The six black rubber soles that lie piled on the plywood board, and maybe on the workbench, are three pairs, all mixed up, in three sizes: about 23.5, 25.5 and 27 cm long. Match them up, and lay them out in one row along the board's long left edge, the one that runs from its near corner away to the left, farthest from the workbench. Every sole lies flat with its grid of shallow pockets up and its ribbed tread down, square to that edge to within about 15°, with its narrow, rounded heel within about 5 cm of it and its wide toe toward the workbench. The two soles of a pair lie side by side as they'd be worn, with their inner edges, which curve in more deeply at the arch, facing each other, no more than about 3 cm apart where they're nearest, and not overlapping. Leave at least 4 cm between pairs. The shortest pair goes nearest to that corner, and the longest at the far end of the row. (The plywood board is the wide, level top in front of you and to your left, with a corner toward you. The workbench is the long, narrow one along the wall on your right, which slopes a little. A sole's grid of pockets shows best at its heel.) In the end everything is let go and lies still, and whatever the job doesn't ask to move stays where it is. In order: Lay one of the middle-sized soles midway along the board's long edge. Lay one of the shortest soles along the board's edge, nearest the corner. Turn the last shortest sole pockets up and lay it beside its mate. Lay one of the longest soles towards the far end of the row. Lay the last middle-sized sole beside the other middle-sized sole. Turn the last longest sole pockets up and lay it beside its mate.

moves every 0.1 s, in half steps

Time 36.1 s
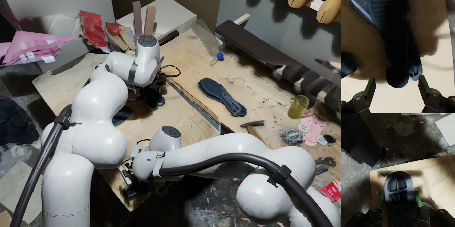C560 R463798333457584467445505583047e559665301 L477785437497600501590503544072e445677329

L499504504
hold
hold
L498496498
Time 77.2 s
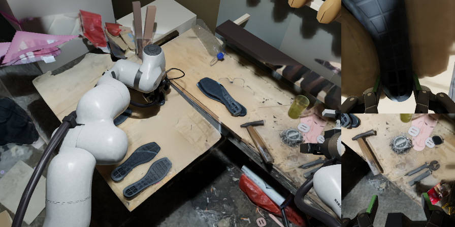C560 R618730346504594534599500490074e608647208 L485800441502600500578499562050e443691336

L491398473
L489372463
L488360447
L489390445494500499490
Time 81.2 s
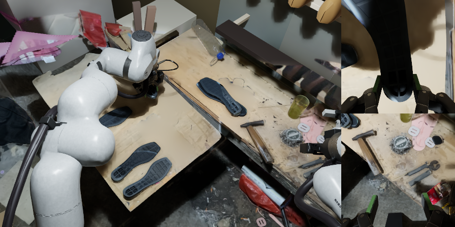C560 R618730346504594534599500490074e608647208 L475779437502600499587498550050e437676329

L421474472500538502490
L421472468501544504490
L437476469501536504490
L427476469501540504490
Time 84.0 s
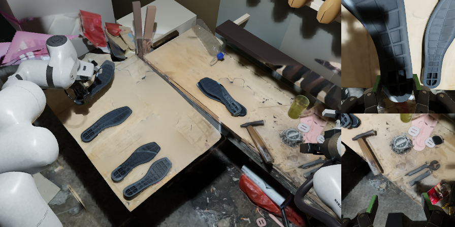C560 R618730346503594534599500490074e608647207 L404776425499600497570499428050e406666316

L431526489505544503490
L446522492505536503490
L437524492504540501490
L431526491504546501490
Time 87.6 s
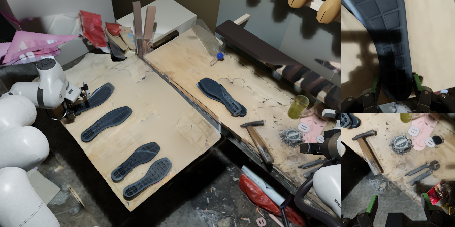C560 R618730346503594534599500490074e608647207 L386800423497600500539501408059e396677319

L500498500500500500512
hold
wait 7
L502472498
L502444498
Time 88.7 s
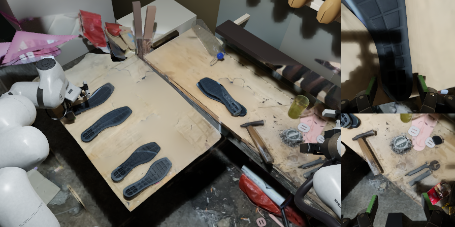C560 R618730346503594534599500490074e608647207 L385799423497600500539502408066e397676319

L518404497500496498511
L537372491502492498511
L564382482501486494509
L584406472501482494500
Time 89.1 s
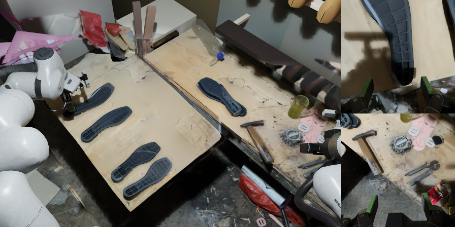C560 R618730346503594534599500490074e608647207 L388786427496600504541505409077e399671316

L598436461500478492500
L578466461497484493500
L579474465498482492500
L582476470502480491500
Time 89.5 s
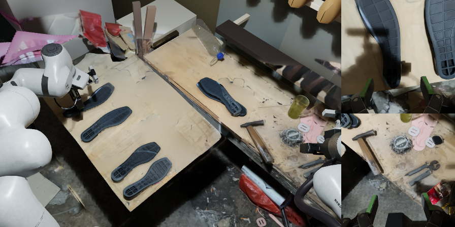C560 R618730346503594534599500490074e608647207 L400778424497600505550505414077e404663313

L595472474504476491500
L577476477505482493500
L579472477505480495500e544458475
L583470478505478493500
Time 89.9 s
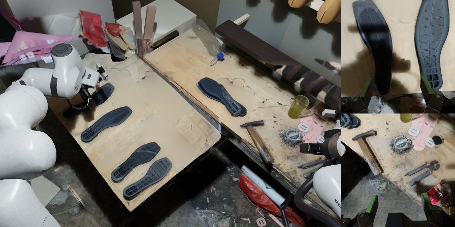C560 R618730346504594534599500490074e608647207 L412775424499600507558506419077e408660311

L591466476507476493500
L569474479505482495500
L569472477506480497500
L573472478505478495500
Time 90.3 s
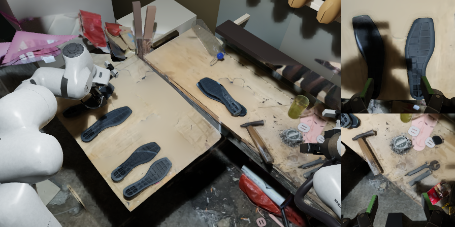C560 R618730346504594534599500490074e608647207 L423771423500599510565508425077e414656309

L585470478507474495500
L569476479505480495500
L573474478505480495500
L577472479505478493500
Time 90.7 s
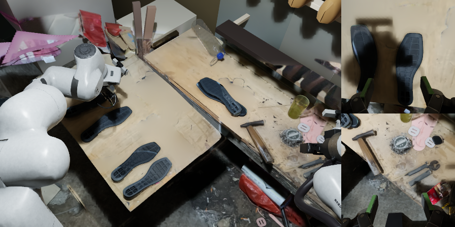C560 R618730346504594534599500490074e608647207 L434768422500599513573509432077e418653307

L588470479507476493500
L572476480505482493500
L575476479505480493500
L579478479507478493500
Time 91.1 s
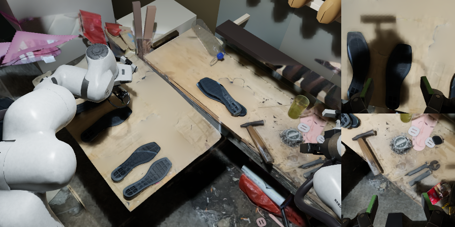C560 R618730346504594534599500490074e608647207 L445764421500599516579510439077e423651305

L590476481507476493500
L572482480505482493500
L575482479505480495500
L576482481507478495500
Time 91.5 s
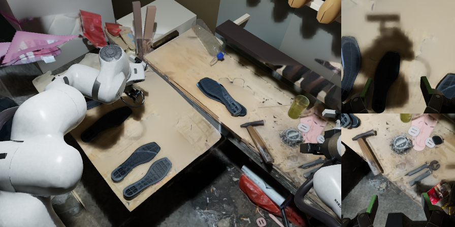C560 R618730346504594534599500490074e608647207 L457762420501598519585510448077e427649304

L588480481507476495500
L566484483506482497500
L566486485507482497500
L567488487508478498500
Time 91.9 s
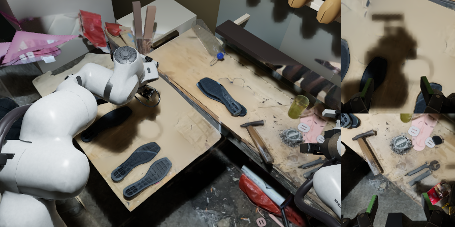C560 R618730346504594534599500490074e608647207 L469759419501598522590508456077e431648303

L577488487510476498500
L561492488508482498500
L565490490507482497500
L568490491507478497500
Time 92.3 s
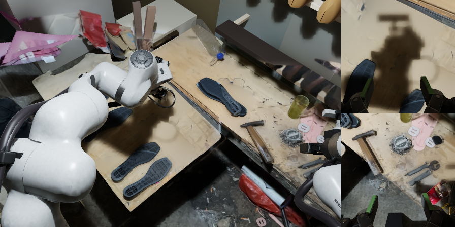C560 R618730346504594534599500490074e608647207 L480758417501597525593508466077e435648303

L578490493507476497500e540500496
L562492496508482498500
L569492497508482498500
L571492501508480498500
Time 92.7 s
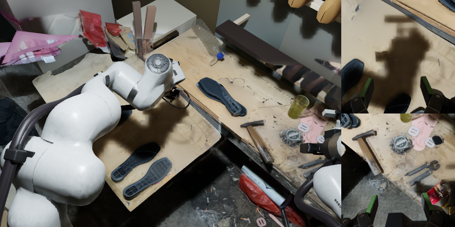C560 R618730346504594534599500490074e608647207 L491758416499596528596508475077e440648303

L582494501509476496500
L564496502506482497500
L570504503506480497500
L572510504506478497500
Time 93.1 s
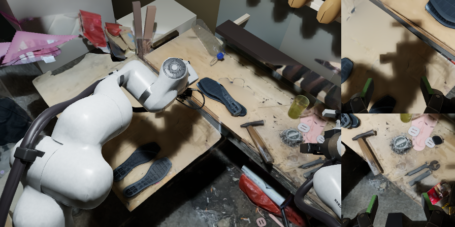C560 R618730346504594534599500490074e608647207 L502756415498595532599507485077e444649303

L584514504506476497500
L568514503502482498500
L572516504502480498500
L573516506502478498500
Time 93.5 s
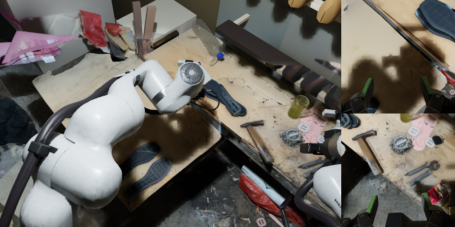C560 R618730346504594534599500490074e608647207 L514756414497594535600505494077e449651305

L583516507504476499500
L566516506502482500500
L573518506504480499500
L575520508504478499500
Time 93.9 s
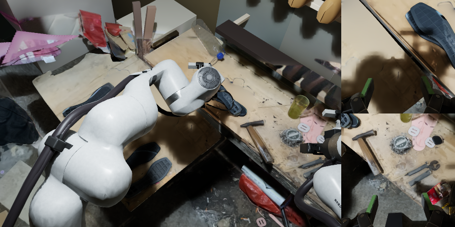C560 R618730346504594534599500490074e608647207 L524757413496593537600504503077e453653307

L585522508504474499500
L569520507502480500500
L573520508504480499500
L575520510504478499500
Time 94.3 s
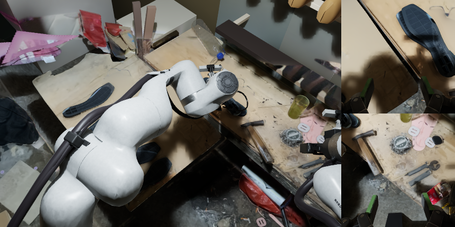C560 R618730346504594534599500490074e608647207 L536759412493592539599501514077e461658309

L585522508506476499500
L569520507504482499500
L575522508504480499500
L577522510504478499500
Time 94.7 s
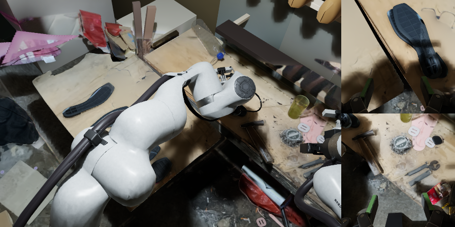C560 R618730346504594534599500490074e608647207 L547760411491591541597499523077e468663311

L587522510506476499500
L571520509504480499500
L573528510504480499500
L576534516504478499500
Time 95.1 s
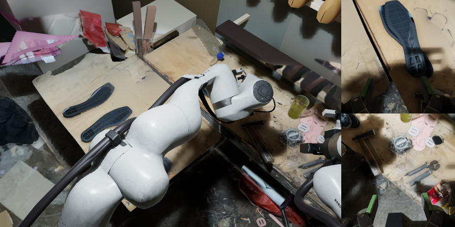C560 R618730346504594534599500490074e608647207 L559762411489590542595497532077e475670312

L579536517506476499500
L568534515504480499500e571590507
L549544521504486501500
L530550527500490500500
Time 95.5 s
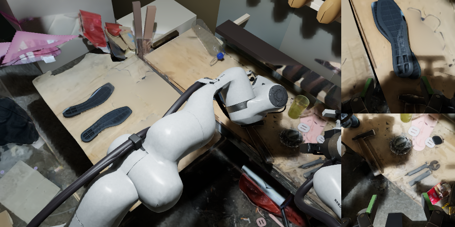C560 R618730346504594534599500490074e608647207 L568765412486588545592495539077e483679312

L517552525498490500500
L508550523496492499500
L508544519496492499500
L509538513496494499500
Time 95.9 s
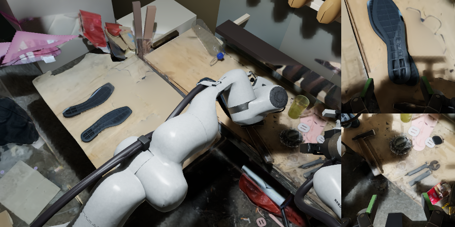C560 R618730346504594534599500490074e608647207 L569771415485588546591495541077e486686314

L508534509496494499500
L507532507496494499500
L505532505496494501500
L505532505496494501500
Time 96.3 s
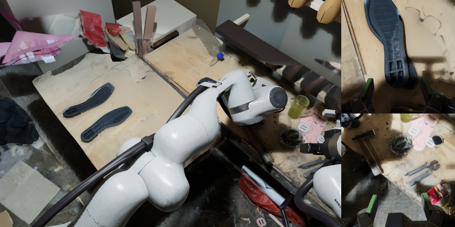C560 R618730346504594534599500490074e608647207 L570773417485588546591494542077e487689314

L502526502494494501500
L502522500494496499500
L500518498494496499500
L499516496494496499500
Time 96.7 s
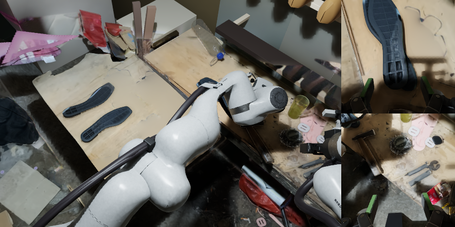C560 R618730346504594534599500490074e608647207 L570774418484587546590494542077e488692315

L499516496494496499500
L499516496494496499500
L499514496
L500510498
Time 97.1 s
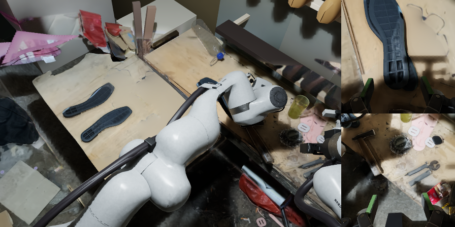C560 R618730346504594534599500490074e608647207 L570776417484588544590494544077e488693315

L500506498
hold
hold
hold
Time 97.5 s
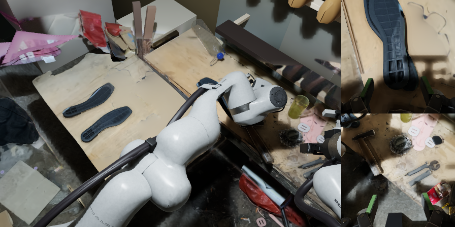C560 R618730346504594534599500490074e608647207 L570777417484589543589494545077e489694315

hold
hold
hold
L493512507
L490524514
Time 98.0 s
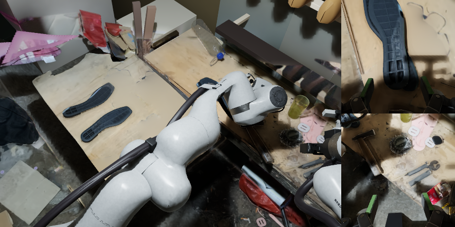C560 R618730346504594534599500490074e608647207 L570777417484589543590495544077e489694315

L489532518
L493532518498502498500
L498530519
L499524518
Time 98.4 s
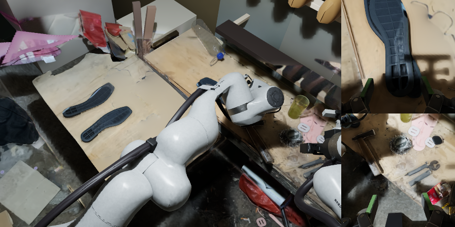C560 R618730346504594534599500490074e608647207 L568781419482589542590497544077e489696316

L501522518
L503522518
L505522517
L505522517
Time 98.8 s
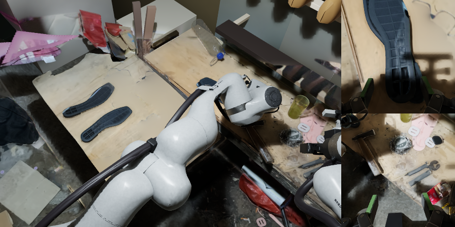C560 R618730346504594534599500490074e608647207 L567783420482589542590497544077e489699317

L507518517
L507512515
L509508513
L508506511
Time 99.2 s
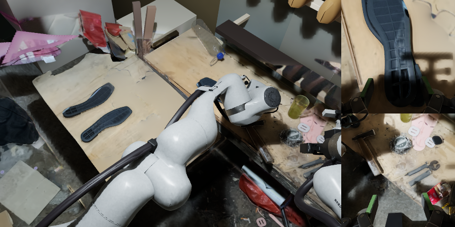C560 R618730346504594534599500490074e608647207 L567785421482589542590497544077e489700317

L508504511
L508504509
L506504509
L505504505
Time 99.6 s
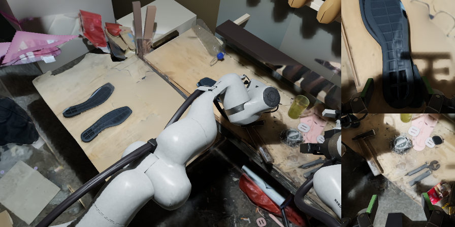C560 R618730346504594534599500490074e608647207 L568785422484589543590496544077e489701317

L503504504
hold
hold
hold
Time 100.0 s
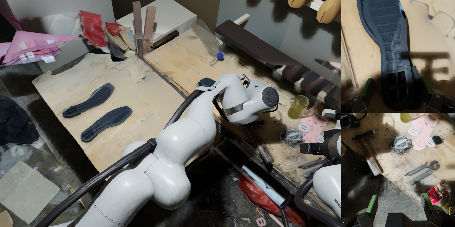C560 R618730346504594534599500490074e608647207 L568785422484589543590495543077e489701318

hold
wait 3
L502500498500500500460
L500500498500500500460
L500500498500500502460
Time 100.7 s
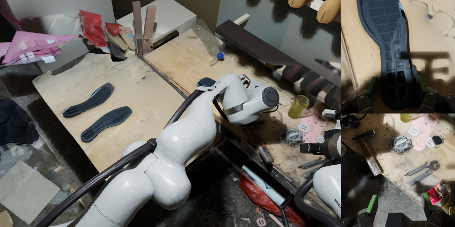C560 R618730346504594534599500490074e608647207 L568785422485589543590495543060e489701318

L498500498500500502460
L498500498500500502460
L498500498500500502460
L498500498500500502460
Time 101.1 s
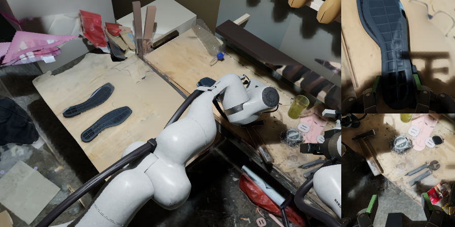C560 R618730346504594534599500490074e608647207 L568785422485589543590495543052e489701318

L498500498500500502460
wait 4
L493480493
L488460488
L477428478
L468398470
L458374461
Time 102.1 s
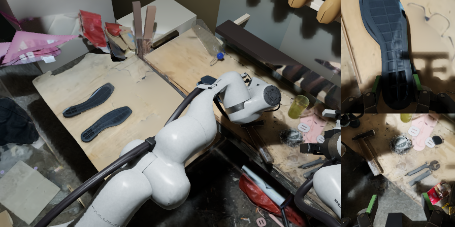C560 R618730346504594534599500490074e608647207 L568779421485589543590495542052e488695317

L449366457
L450400461
L455438468
L465472474
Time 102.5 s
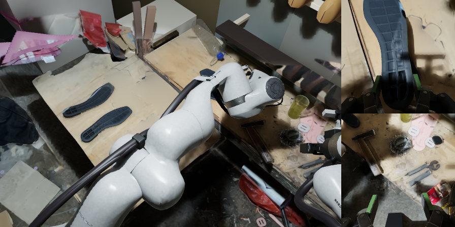C560 R618730346504594534599500490074e608647207 L565765418485588544591495542052e484683314

L472492481
L479496486
L482492489
L486488492
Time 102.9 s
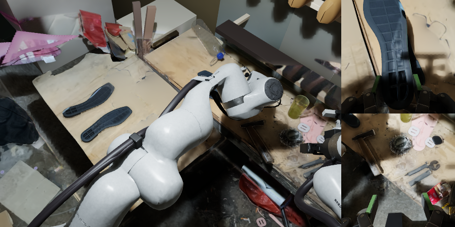C560 R618730346504594534599500490074e608647207 L563765416484589543591496542052e483680314

L491488494
L495492497
hold
L504504499
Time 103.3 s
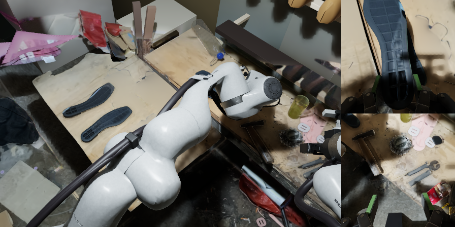C560 R618730346504594534599500490074e608647207 L561763415483589543590496543052e481678313

L505506503
L507506505
L507504505
L505502507
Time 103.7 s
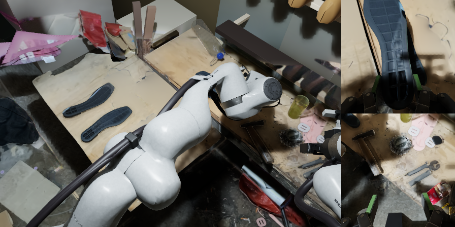C560 R618730346504594534599500490074e608647207 L561764415483589543590496543052e481678313

L505502505
L503504506
L503504506
L503504506
L503504504
L503502504
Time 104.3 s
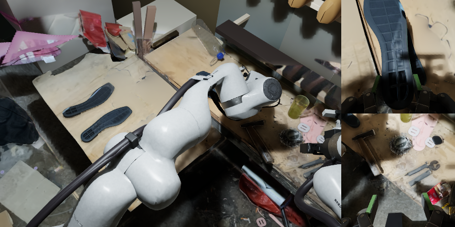C560 R618730346504594534599500490074e608647207 L561764415484589543590496543052e481678313

L503500504
L503498504
L503498504
hold
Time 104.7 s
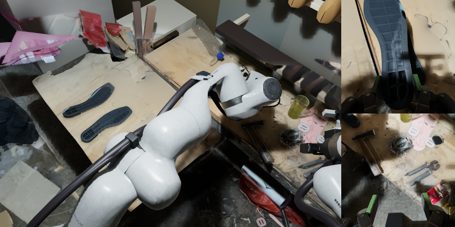C560 R618730346504594534599500490074e608647207 L562764415484589543590495543052e482678313

hold
hold
hold
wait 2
L474496491500508500490
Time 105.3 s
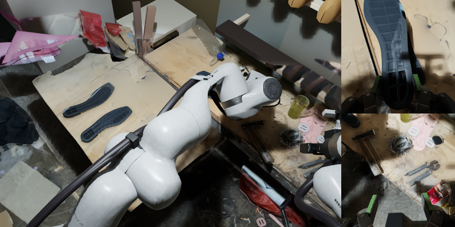C560 R618730346504594534599500490074e608647207 L562764416484589543590495543052e481678313

L446492486500516500490
L418488477498526500490
L390480468498532502490
L376474457498534502490
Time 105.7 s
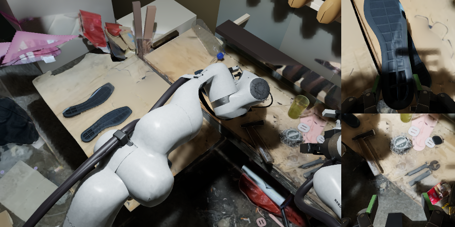C560 R618730346504594534599500490074e608647207 L555765417490589544594493535052e476672313

L401476452499526504490
L402476444499528504490
L403478439499530504490
L395480439499534504490
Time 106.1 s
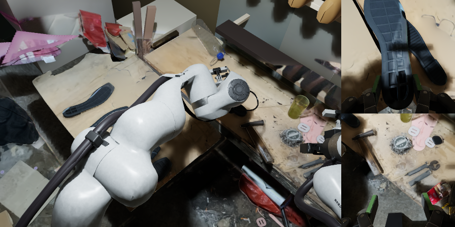C560 R618730346504594534599500490074e608647207 L544762414495590544597494523052e466662310

L410482446499526504490
L406482447498528502490
L406482443498530502490
L397482440498534502490
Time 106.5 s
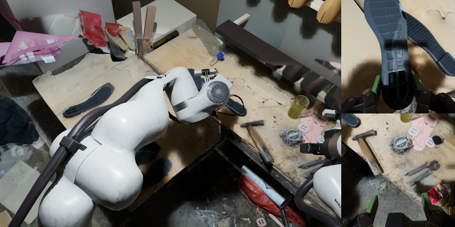C560 R618730346504594534599500490074e608647207 L534761412500590544599494513052e459655306

L415484447498526502490
L410484444498526500490
L409486442498528500490
L400486438496530501490
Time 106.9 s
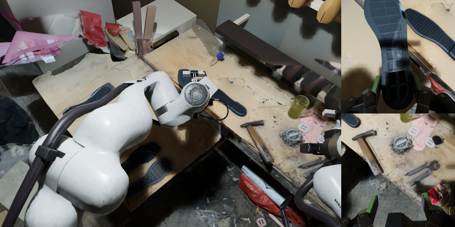C560 R618730346504594534599500490074e608647207 L521760408506590544600495498052e451649301

L418488444498524500490
L414490445498524500490
L414492443500526500490
L405494441500530500490
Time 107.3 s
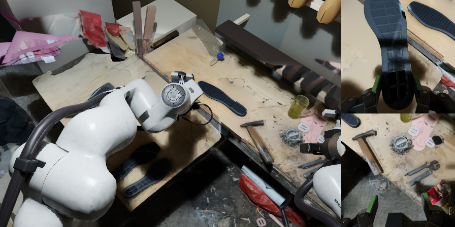C560 R618730346504594534599500490074e608647208 L510760405512590542599494486052e446645296

L421494448502524502490
R492506514498496500500 L415496447502524502490
R485514527496492499500 L414498445502526502490
R475520541494486499500 L406502443504530501490
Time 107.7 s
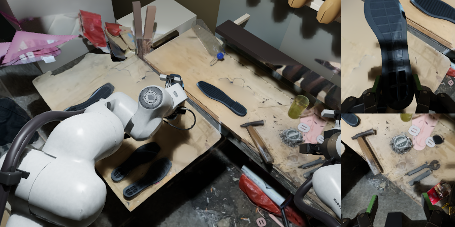C560 R618731347504594533600499491074e608646209 L499760402518590540596492474052e442643292

R477514541494488499500 L419500450505522503490
R471518563494484499500 L413504450507522505490
R466522578492480500500 L418506453507524505490
R472518568494484501500 L431504456505520505490
